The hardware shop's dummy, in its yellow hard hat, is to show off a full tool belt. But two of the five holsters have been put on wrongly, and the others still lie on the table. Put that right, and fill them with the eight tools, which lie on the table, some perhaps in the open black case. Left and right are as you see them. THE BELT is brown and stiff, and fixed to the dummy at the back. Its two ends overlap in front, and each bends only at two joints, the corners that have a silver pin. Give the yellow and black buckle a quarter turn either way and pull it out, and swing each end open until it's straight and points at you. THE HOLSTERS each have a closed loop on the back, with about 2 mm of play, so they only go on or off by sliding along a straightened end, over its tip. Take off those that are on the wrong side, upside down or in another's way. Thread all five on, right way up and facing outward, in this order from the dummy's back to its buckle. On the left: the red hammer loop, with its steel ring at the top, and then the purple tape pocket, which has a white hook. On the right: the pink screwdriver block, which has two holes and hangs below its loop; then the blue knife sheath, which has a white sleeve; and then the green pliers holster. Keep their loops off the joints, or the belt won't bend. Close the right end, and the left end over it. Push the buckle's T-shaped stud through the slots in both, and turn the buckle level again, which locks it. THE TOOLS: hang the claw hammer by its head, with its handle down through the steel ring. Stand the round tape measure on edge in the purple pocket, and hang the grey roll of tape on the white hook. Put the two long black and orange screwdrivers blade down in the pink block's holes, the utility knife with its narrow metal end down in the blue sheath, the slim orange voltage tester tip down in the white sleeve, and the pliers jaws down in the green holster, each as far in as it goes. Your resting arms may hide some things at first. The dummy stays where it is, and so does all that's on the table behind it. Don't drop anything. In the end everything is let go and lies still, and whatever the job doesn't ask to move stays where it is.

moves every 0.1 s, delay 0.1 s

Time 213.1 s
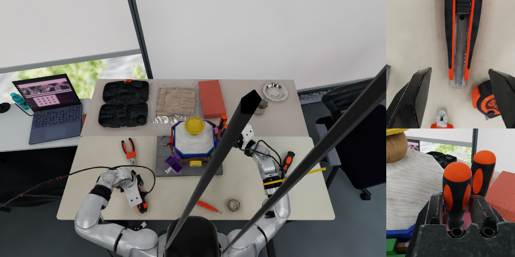C561 R533690358426518565567506574025e574686283 L444732309500600501409500458052e429673270

R500510500
R500507501
R499504501
R500503501
R500502500
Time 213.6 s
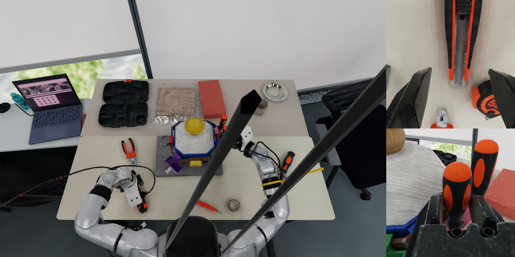C561 R533692358426518565567506574025e574687282 L444732309500600501409500458052e429673270

R500502500
R500502500
hold
hold
hold
hold
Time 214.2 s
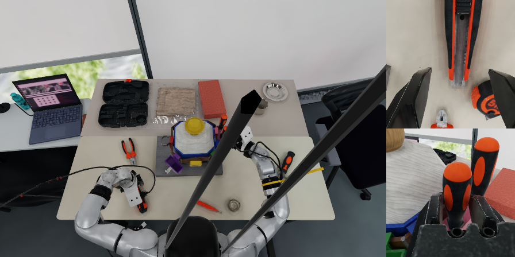C561 R533693358426519565567505574025e574687282 L444732309500600501409500458052e429673270

R500500500500500499520
R500500500500500499520
R500500500500500499516
hold
hold
hold
